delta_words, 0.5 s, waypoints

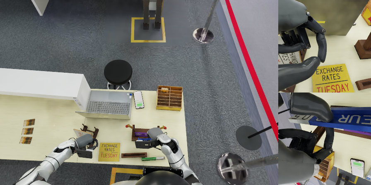R 56 1196 292, -22 97 -8, -2 8 100, 7, tips 64 101 103, 63 113 139, 46 91 76, 21 106 83, 1 113 79. L -277 1179 238, 56 79 -25, -47 6 -88, 0, tips 58 -117 75, 55 -127 120, 32 -104 59, 13 -114 66, -8 -116 61. Camera 1385, 0 88 47, 100 0 0

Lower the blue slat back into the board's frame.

R left 26 up 50 away 73 tipnear 4 cw 4 close 7t500500500i500501500 L right 0 tipaway 0t500500500i500501500
